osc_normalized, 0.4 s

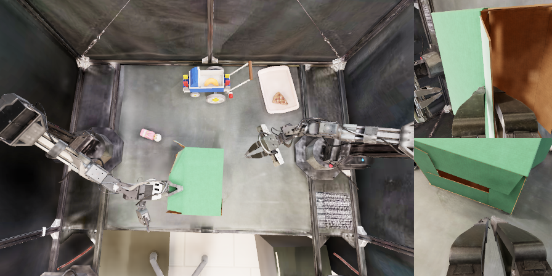R -24 -145 143, -34 74 -57, 91 42 -1, 0. L -149 99 147, -4 -79 -61, 6 61 -79, 3. Camera -144 -1 987, 21 1 -98, 2 -100 -1

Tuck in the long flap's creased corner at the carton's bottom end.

[-0.001, 0.000, 0.000, 0.000, 0.000, 0.000, 1.00, -0.035, 0.010, 0.204, 0.364, -0.015, 0.039, 1.00]
